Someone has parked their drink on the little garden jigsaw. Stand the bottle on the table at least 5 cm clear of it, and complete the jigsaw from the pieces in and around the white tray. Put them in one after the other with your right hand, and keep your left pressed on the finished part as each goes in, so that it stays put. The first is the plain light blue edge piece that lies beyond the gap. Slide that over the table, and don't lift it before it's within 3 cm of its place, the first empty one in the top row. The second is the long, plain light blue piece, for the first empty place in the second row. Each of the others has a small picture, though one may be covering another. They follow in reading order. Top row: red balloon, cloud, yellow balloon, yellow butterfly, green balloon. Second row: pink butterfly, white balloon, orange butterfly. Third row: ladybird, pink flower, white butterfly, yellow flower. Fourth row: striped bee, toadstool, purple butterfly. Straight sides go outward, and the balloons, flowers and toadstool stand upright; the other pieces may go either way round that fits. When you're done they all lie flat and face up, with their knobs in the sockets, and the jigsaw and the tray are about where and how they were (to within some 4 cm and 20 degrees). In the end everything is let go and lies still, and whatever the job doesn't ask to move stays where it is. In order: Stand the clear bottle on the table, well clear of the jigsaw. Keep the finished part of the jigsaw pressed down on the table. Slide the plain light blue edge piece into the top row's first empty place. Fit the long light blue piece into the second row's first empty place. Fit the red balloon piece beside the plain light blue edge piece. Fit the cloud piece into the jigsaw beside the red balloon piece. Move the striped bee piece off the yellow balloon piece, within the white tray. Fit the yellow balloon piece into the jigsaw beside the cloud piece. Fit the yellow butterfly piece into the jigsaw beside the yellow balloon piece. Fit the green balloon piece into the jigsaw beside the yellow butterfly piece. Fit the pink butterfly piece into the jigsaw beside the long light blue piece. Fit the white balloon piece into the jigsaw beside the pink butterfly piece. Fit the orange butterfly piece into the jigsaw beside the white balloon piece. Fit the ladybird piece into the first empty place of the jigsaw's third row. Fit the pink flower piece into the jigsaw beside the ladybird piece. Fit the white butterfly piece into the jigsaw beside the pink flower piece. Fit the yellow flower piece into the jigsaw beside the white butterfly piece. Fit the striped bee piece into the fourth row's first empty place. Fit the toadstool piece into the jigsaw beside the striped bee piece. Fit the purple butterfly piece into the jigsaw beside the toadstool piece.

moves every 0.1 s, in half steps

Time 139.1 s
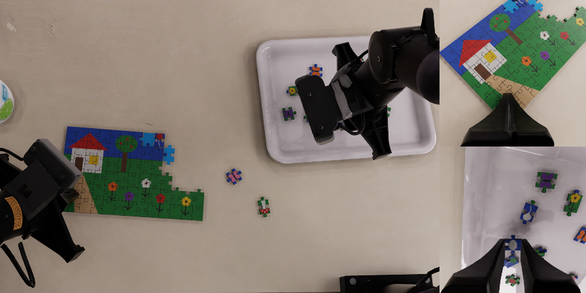C572 R568702322501600501474500596017 L471706294542585532564498423000

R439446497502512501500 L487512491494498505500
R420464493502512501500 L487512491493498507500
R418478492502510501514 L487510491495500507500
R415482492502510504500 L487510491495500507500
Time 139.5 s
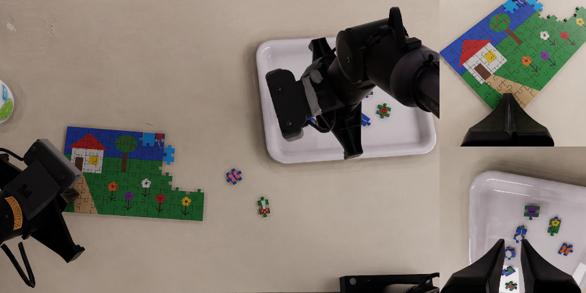C572 R557698321502600501478499597022 L471706294542585532564498423000

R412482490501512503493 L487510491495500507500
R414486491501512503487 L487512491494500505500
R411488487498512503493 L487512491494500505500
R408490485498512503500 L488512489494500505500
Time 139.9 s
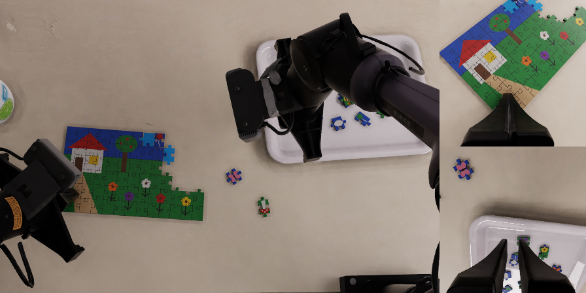C572 R544698320502600503482498598013 L471706294542585532564498423000

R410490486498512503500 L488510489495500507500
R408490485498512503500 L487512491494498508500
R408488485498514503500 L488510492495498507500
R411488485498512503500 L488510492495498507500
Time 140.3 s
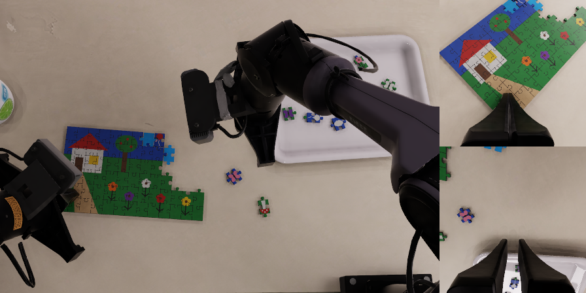C572 R530698318501600503487497599013 L471706294542585532564498423000

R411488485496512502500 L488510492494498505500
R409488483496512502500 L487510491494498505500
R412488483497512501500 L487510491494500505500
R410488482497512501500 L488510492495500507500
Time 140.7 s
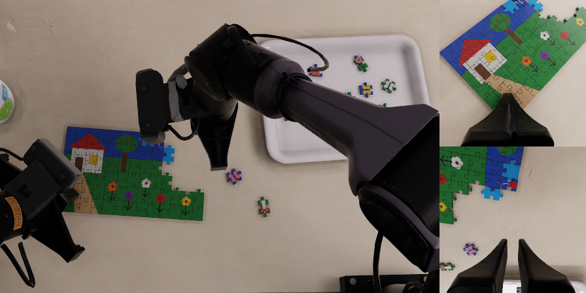C572 R516698317501600502492498600013 L471706294542585532564498423000

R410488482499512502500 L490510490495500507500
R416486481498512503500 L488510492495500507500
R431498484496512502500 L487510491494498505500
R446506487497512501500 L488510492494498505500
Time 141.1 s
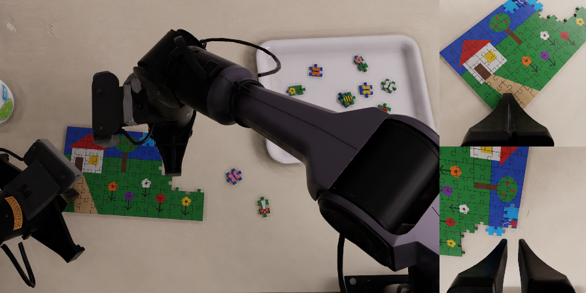C572 R504699315501600503497497600013 L471706294542585532564498423000

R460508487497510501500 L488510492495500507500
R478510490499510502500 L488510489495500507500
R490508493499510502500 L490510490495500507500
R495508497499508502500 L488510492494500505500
